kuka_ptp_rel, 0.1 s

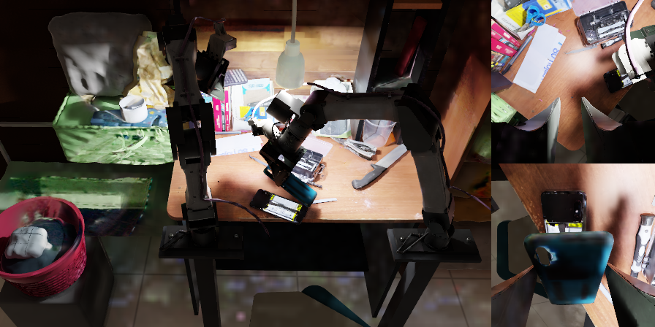R joints 63 115 94 -47 -13 3, 164 96 103, -3 43 -90, 88 -42 -23, 78. L joints 11 82 96 -82 41 49, 279 274 297, 41 -59 -70, -75 -66 11, 24. Camera -697 184 1033, 70 1 -72, 2 -100 0

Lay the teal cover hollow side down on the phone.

R: PTP_REL {A1 0.88, A2 2.08, A3 3.05, A4 -2.90, A5 1.46, A6 0.33}
R: GRIP(66.9)
L: PTP_REL {A1 0.01, A2 0.02, A3 -0.10, A4 0.14, A5 -0.01, A6 -0.06}
L: GRIP(24.2)
